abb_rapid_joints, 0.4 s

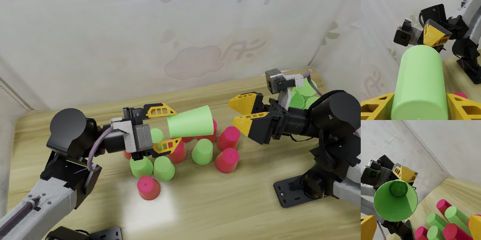R joints 22 36 8 33 -45 45, 179 -110 227, 39 92 7, 70 -25 -67, 87. L joints -32 68 26 43 61 19, 174 28 244, -6 -100 0, -94 6 -35, 44. Camera -5 61 713, 37 -10 -92, -25 -97 0
T_ROB_R: MoveAbsJ [22.1,35.6,7.6,32.9,-44.9,45.4], vmax, fine, tool0;
T_ROB_R: g_MoveTo 86.6;
T_ROB_L: MoveAbsJ [-32.1,68.0,26.0,42.6,61.5,19.2], vmax, fine, tool0;
T_ROB_L: g_MoveTo 44.4;

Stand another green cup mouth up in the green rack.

T_ROB_R: MoveAbsJ [27.9,48.2,10.8,47.8,-47.2,63.7], vmax, fine, tool0;
T_ROB_R: g_MoveTo 87.7;
T_ROB_L: MoveAbsJ [-31.3,67.8,26.6,41.5,61.5,19.3], vmax, fine, tool0;
T_ROB_L: g_MoveTo 34.4;
